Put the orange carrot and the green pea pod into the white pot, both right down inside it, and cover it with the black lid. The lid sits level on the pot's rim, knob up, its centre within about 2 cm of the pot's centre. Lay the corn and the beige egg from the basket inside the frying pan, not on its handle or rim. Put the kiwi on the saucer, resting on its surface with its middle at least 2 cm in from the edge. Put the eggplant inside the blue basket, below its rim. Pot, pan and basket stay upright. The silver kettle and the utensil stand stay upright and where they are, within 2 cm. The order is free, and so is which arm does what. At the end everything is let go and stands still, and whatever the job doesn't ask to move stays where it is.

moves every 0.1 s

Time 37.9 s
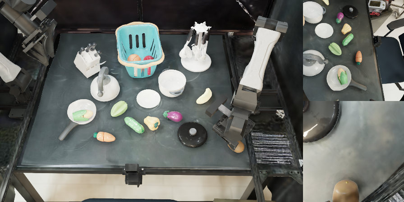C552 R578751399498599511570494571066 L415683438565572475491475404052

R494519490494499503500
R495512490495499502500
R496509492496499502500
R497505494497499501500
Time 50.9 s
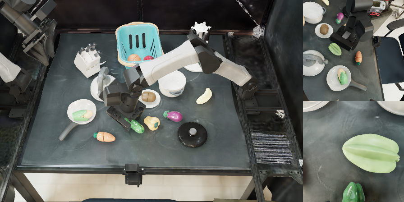C552 R481756423477597511556504583067 L415683438565572475491475404052

hold
hold
R500499500500501500460
R500499500500501500460
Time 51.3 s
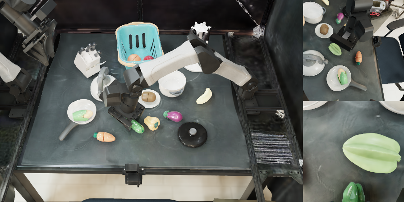C552 R481756423477597510555504583043 L415683438565572475491475404052

R500499500500501500469
R500499500500501500490
R500498500500501500491
R500499500500500500492
R499490499500500500492
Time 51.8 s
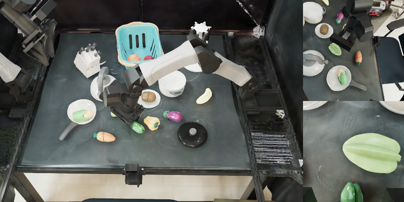C552 R481756423477597510555504583030 L415683438565572475491475404052

R499482498
R498469497
R498458496
R505453505500495499490
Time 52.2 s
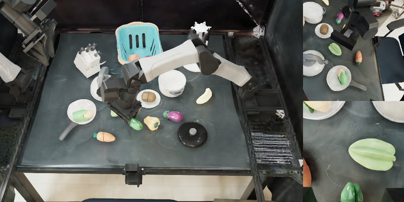C552 R479749422476597510555505583030 L415683438565572475491475404052

R515454514500490498490
R527462533501478498490
R532460549500468502490
R541459560497459504490
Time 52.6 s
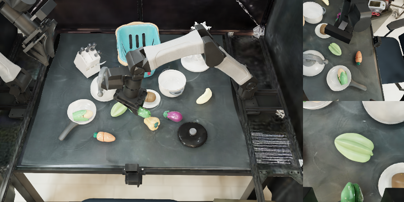C552 R486743430482598507543501590030 L415683438565572475491475404052

R540460560495453507490
R542469557495450509490
R546480554496447510490
R548489551497448511490
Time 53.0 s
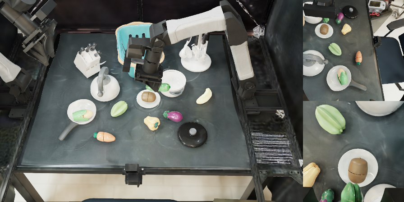C552 R506735454482598493500508600029 L415683438565572475491475404052

R546491552497449513490
R533495541498456514490
R522500530499463515490
R507503514499472513490
